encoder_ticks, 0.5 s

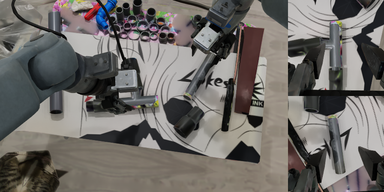R joints -129 -68 60 62 51 30 -65, 554 -195 106, -16 23 -96, 76 65 3, 52. L joints 133 60 -82 -89 -63 18 43, 492 -1 117, -1 -46 -89, -99 14 -6, 54. Camera 171 41 1043, 32 -7 -94, -22 -97 0
584,1276,2729,2756,2630,2393,1307,52,3557,2727,1114,1035,1333,2247,2539,54

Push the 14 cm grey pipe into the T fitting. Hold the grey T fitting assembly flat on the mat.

548,1272,2746,2725,2581,2433,1302,51,3591,2783,1111,1070,1332,2267,2509,55
